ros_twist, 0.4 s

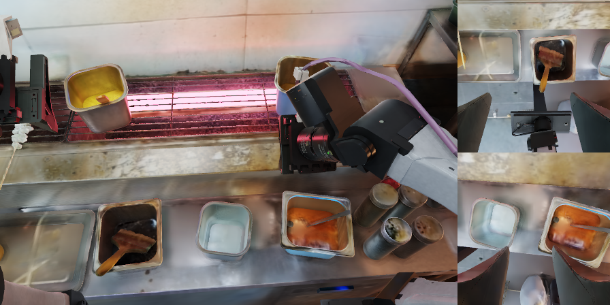R 260 -123 331, 57 15 -81, 9 -99 -12, 47. L 276 331 454, 46 -2 -89, 1 -100 2, 87. Camera -63 19 850, 56 -3 -83, -5 -100 0

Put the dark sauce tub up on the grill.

right_twist: {linear: {x: -0.013, y: 0.237, z: -0.152}, angular: {x: 0.18, y: -0.16, z: 0.03}}
right_gripper: {position: 0.046}
left_twist: {linear: {x: 0.000, y: 0.000, z: 0.000}, angular: {x: 0.00, y: 0.00, z: 0.00}}
left_gripper: {position: 0.087}
